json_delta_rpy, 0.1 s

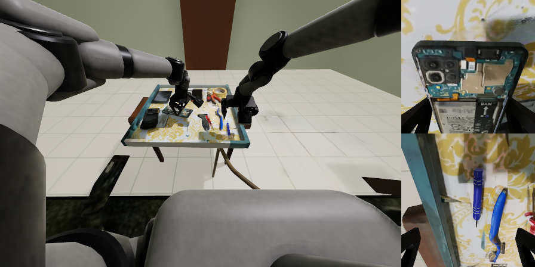R 456 -91 87, 15 -1 -99, 7 100 0, 89. L 564 168 48, 7 20 -98, -95 32 0, 68. Base. Camera 66 58 393, 69 0 -72, 0 -100 0

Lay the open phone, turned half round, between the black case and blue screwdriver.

{"right": {"grip": 1.00}, "left": {"position": {"x": -3.2, "y": -0.7, "z": -0.8}, "rotation": {"roll": 0.1, "pitch": 0.0, "yaw": 4.0}, "grip": 0.31}}
